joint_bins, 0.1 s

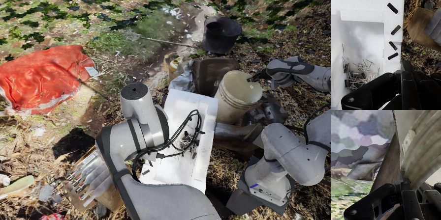R joints 62 -60 -130 -107 -12 155 -64, 316 -905 9, 60 3 -80, 17 97 16, 6. L joints -27 -3 -6 -111 0 108 35, 456 13 345, 0 1 -100, 93 37 0, 0. Camera 195 237 1096, 33 -45 -83, -81 -59 0

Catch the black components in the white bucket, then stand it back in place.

126 130 131 131 130 118 131 0 128 128 128 128 128 128 128 0
